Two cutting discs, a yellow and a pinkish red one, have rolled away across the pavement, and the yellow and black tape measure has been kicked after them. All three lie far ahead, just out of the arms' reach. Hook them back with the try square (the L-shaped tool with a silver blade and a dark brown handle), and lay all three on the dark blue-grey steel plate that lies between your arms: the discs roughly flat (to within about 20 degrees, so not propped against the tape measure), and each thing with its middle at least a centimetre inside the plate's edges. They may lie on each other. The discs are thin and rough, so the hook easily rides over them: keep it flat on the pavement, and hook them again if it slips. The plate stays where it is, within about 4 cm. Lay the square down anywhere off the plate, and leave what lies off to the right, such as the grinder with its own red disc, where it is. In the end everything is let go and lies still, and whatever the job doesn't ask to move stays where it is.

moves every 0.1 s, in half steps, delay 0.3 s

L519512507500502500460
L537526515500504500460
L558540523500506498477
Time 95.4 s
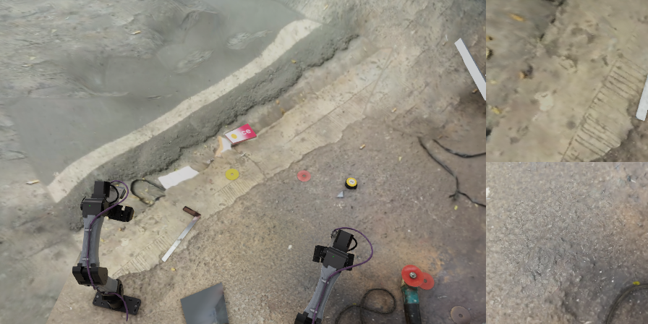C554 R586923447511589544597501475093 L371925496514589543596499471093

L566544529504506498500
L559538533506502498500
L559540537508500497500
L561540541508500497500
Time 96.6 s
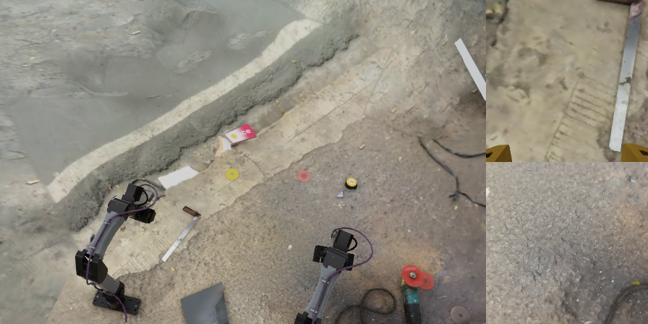C554 R586923447511589544597501475093 L396944503521589539591498458052

L563550535508504495500
L553542530506502498500
L551542532506502498500
L555540536508502495500
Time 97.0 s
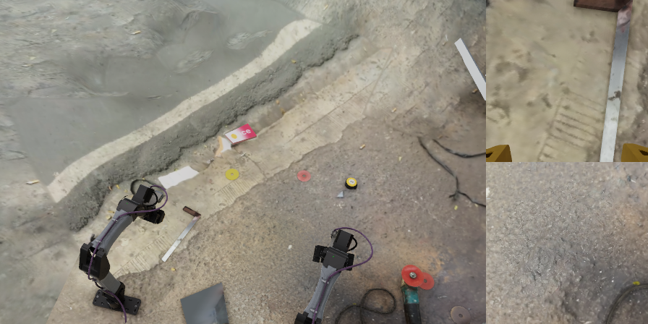C554 R586923447511589544597501475093 L405951507523589539589497455052

L565552535506504496500
L550544528
L550546528504504498500
L551548530506504496500
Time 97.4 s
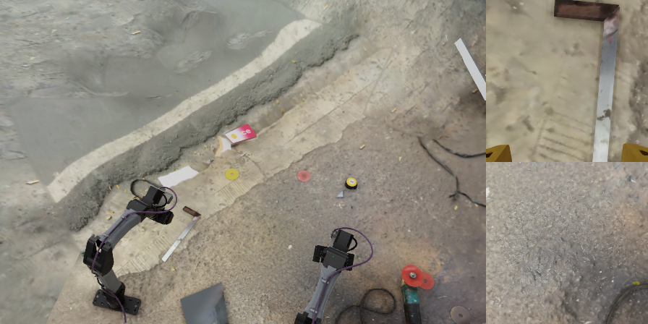C554 R586923447511589544597501475093 L413959510525589539587497452052

L559556531506504496500
L550552524504504498500
L542544521504504498500
L534536519506502496500
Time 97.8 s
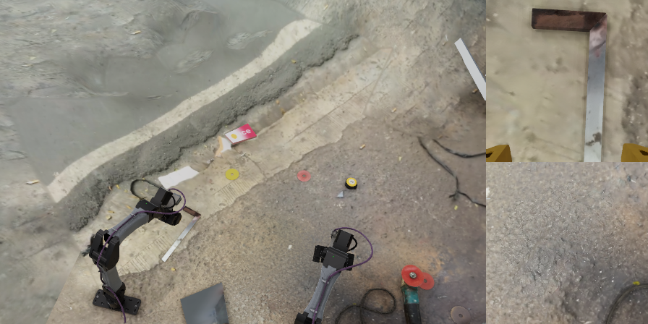C554 R586923447511589544597501475093 L421967514527589538585496448052

L531534518506502496500
L527536514
L525532512
L521526510
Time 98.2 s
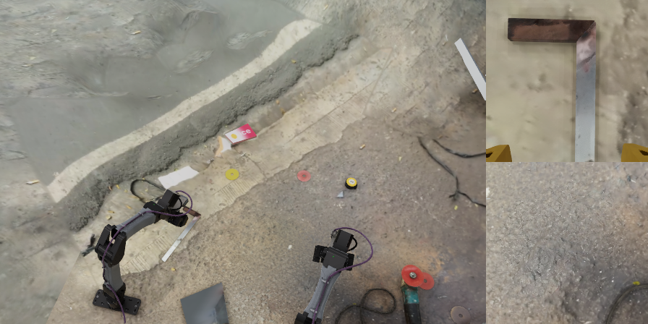C554 R586923447511589544597501475093 L427974516529588538584496446052

L519524509502500498500
L517522507
L517524507500502500500
L514526505
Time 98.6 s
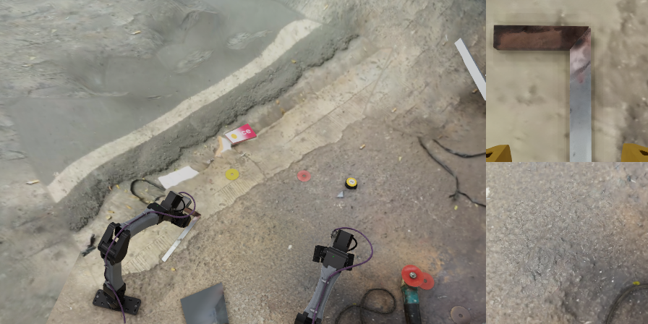C554 R586923447511589544597501475093 L430978517530588538583496445052

L512522505
L510514503
L510508503
L508506501
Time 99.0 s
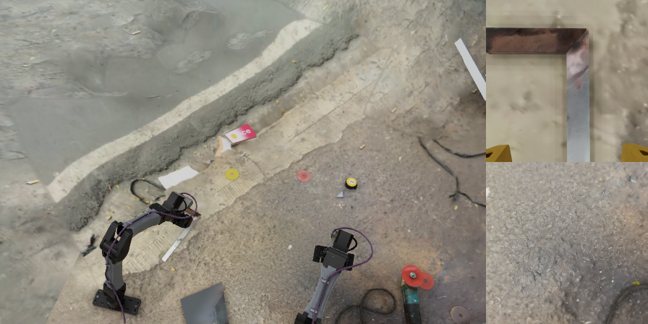C554 R586923447511589544597501475093 L431981518530588538583496444052

L508506501
L508506501
L506506502
L504506502
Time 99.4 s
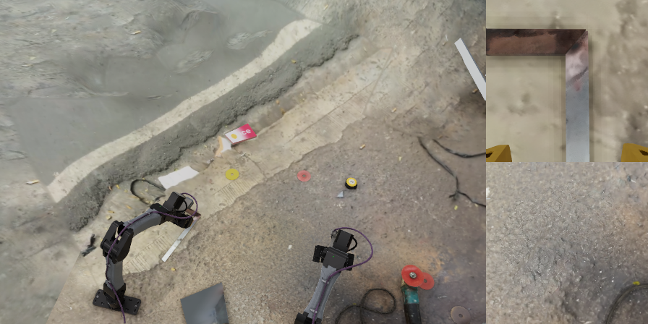C554 R586923447511589544597501475093 L431981518530588538583496444052

hold
hold
hold
hold
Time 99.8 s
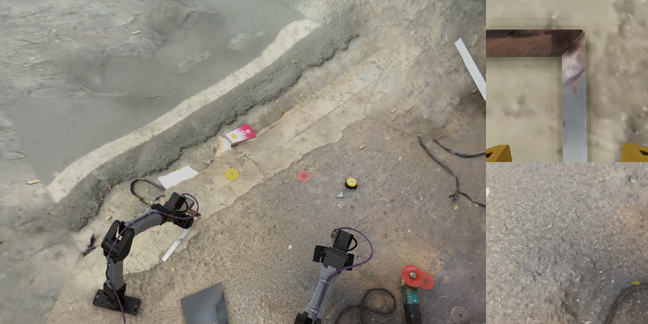C554 R586923447511589544597501475093 L432982518530588538582496443052

hold
L513514511498500504500
L526530520496500506500
L534546529495500510500
L535546531497500510500
L526536530499500510500
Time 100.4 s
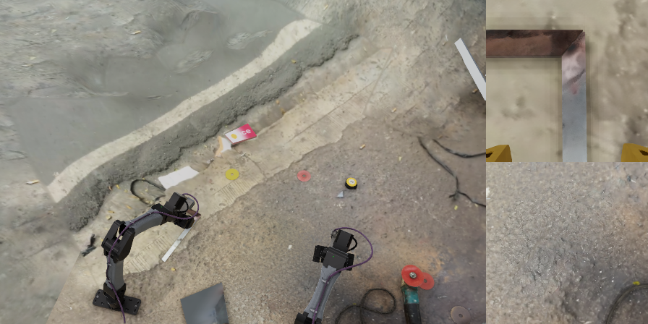C554 R586923447511589544597501475093 L433984519530588537582496444052

L516528523498498506500
L510522519
L505518516
L507510515
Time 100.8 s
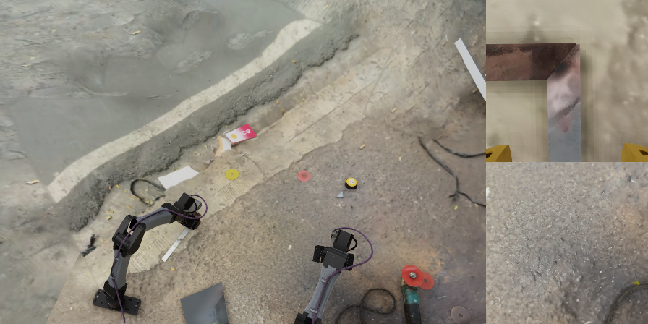C554 R586923447511589544597501475093 L438994523525591534582498443051

L507504515
L507502515
L505502514
L505506512
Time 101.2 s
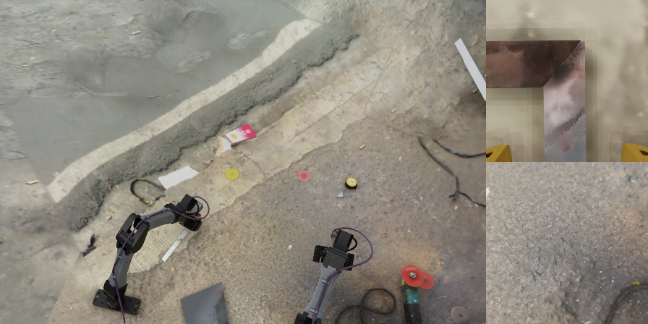C554 R586923447511589544597501475093 L439999523523592532582499443051

L500510506
L498514502
L496512500
L494512498
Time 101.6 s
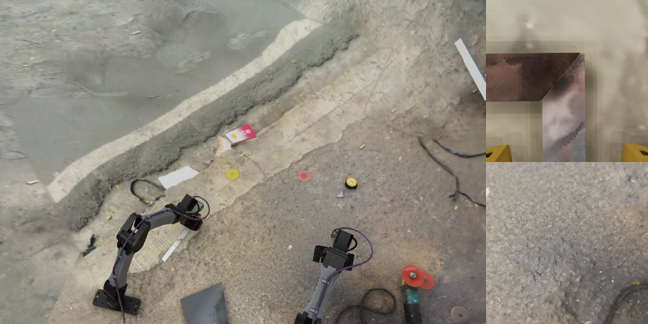C554 R586923447511589544597501475093 L440999524524591534582499443051

L492512497
L492512495
L492512495
L492512495
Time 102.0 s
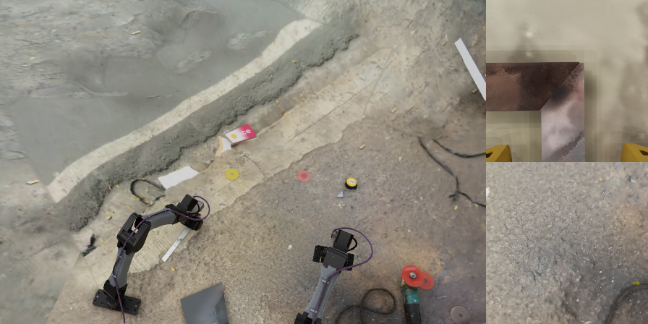C554 R586923447511589544597501475093 L440999525525590535582499443051

L492510495
L494508496
L494506496
L494506496
L494506496
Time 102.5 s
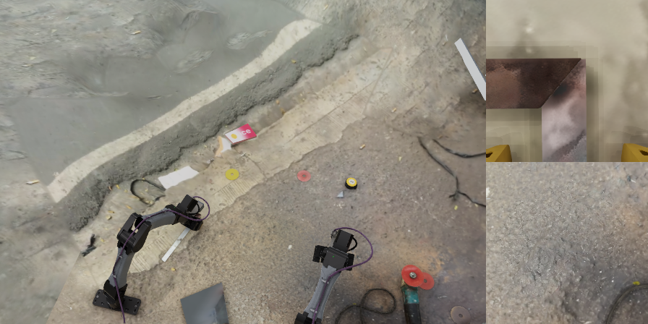C554 R586923447511589544597501475093 L440999525525590535583499444051

L494506496
L496506496
L496506496
L496506496
L496506496
L496506496
R482508499502496500460 L496506496498500504460
R466516499504494500460 L496506496498500504460
R441526495508490499469 L496492498498500504467
R425522494514488499490 L496480498498502504479
R437508495518492499495 L498476500498502504479
R442508501518494499500 L500466500498496502479
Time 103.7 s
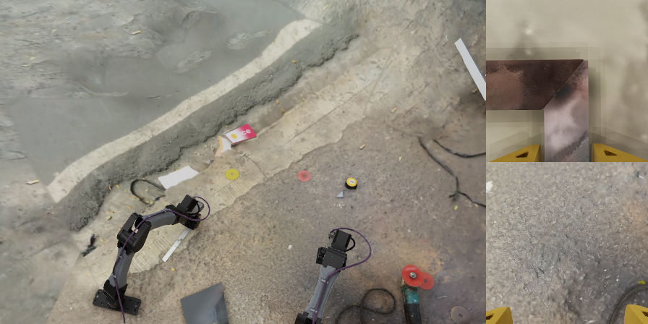C554 R582927447508590543598502478052 L440999525525590535583499444021

R440514505518494499500 L500458500498490502490
R428526504518492499500 L502452500500486502490
R450514504516498499500 L504450502502488500490
R452510506518500499500 L510444499502480498490
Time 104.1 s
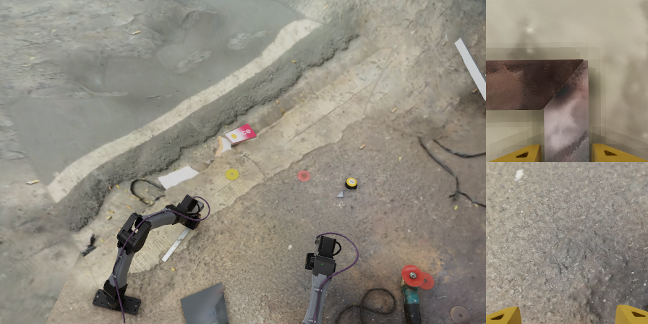C554 R570931445503588547599503487045 L440999525524591535583499444021

R449512510520498498500 L514436499504474496490
R432524507520494498500 L516428497504468496490
R452512506518498501500 L518428501507474493490
R455508512520502500500 L522426502509472491490
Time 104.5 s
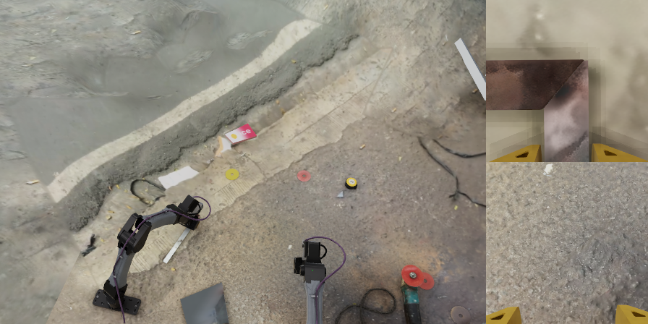C554 R559937445500587550600503495045 L439999523519592534587501450021

R449510514520500502500 L526422502511468491490
R433522511520496502500 L530416502511464489490
R451512510518500503500 L531418506513470489490
R453510516520502502500 L533420507515468487490
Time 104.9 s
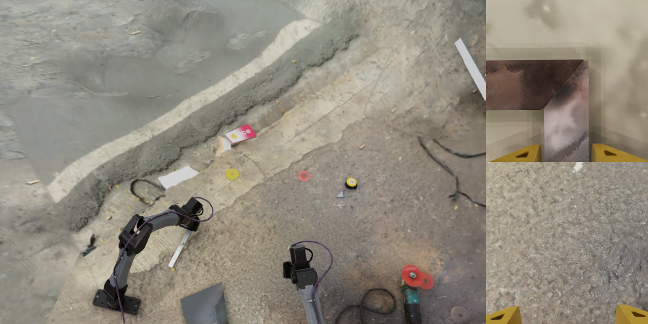C554 R548942444496585553600503503045 L439999520511593534593503462021

R447510518522500504500 L531422508515466489490
R433520515522496504500 L534422503515462489490
R451512514520498504500 L533428507515470487490
R449510520520500504500 L530438504513470489490
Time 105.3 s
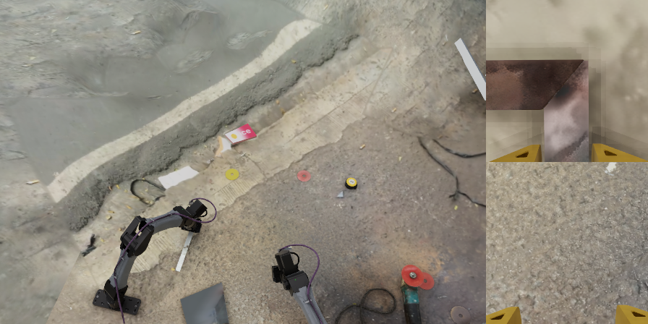C554 R537948444492583555599503510045 L440997517505594535597504476021

R444512525520500504500 L526448500511466491490
R428524522520496504500 L528446500511462491490
R443520521516498505500 L528450502511470491490
R446518522518498505500 L526452498511470491490
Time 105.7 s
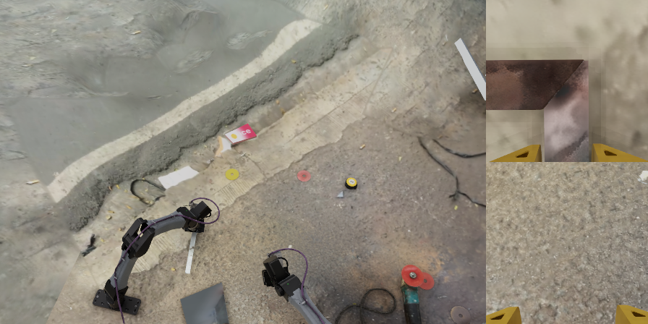C554 R527952444488580559598502517045 L443994514500593538599504490021

R440518525521498506500 L524454496511466493490
R424528522521494506500 L526454494511462493490
R441520521516496505500 L526454498509470493490
R442516525517496507500 L522456494509468493490
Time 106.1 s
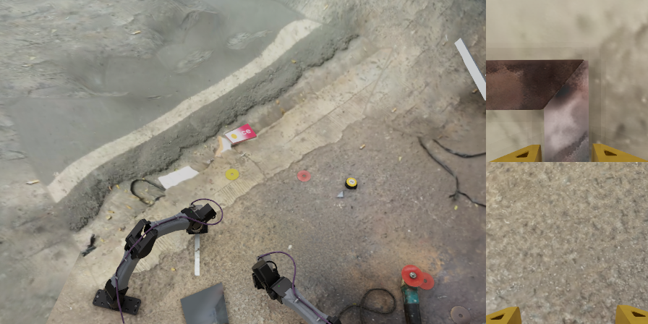C554 R517958444484577562597502524045 L446993512495592538600503505021

R436514527519496509500 L519458492510466495490
R422526524519492507500 L519462488510462495490
R439522519517494507500 L519462490510470495490
R440518523519494507500 L513462491508474495490
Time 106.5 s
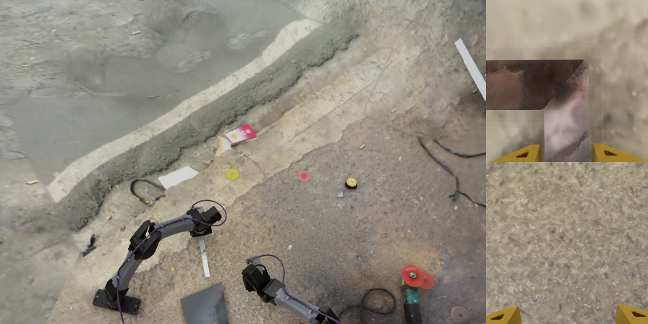C554 R507963445479574564595501530045 L449993510490592538598503519021

R438514525521494508500 L510462497508476495490
R432520523519492507500 L510460499510478495490
R439520521516492505500 L512462499510480497490
R459506519516496505500 L510462499508486497490
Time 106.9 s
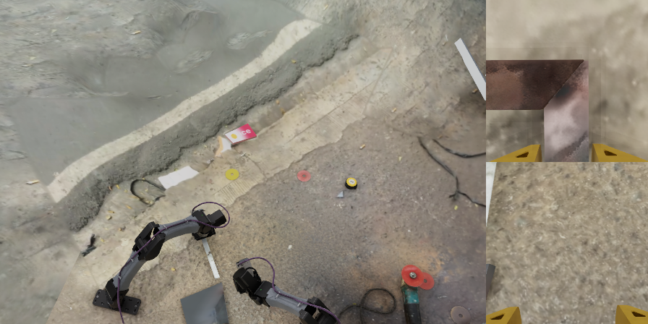C554 R497969446475572565593501536045 L451994507485592537594503533021

R465500519516496505500 L510460503508492497490
R469500516514496503500 L506460506508496497490
R471506514512496501500 L507458507508498497490
R475506512510496499500 L509458507508498497490
